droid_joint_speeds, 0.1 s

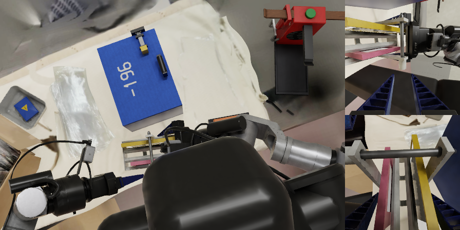R joints -7 -42 48 -118 -50 40 -128, 202 19 31, 15 77 -62, 98 -18 1, 94. L joints 17 56 -14 -121 108 59 97, 150 100 132, 2 -89 -45, -9 -45 89, 36. Camera 125 9 1110, 16 -5 -99, -30 -95 0

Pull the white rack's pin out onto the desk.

[0.00, 0.00, 0.00, 0.00, 0.00, 0.00, 0.00, 0.10, -0.22, -0.25, -0.37, 0.02, -0.45, -0.19, -0.23, 0.65]
